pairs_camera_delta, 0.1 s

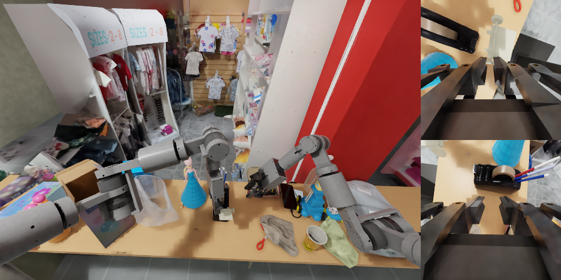R 176 237 783, -43 64 63, -3 -71 70, 28. L 24 278 695, 6 85 52, 27 49 -83, 12. Base. Camera 814, 0 -81 -58

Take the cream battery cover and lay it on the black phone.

R: position x=-24 y=+14 z=-37 rotation rx=-4.2 ry=-7.6 rz=+5.6 grip=+1 | L: rotation rx=+0.0 ry=-0.1 rz=+0.0 grip=-12 | base forward=+0 left=+0 turn_left=+0.0
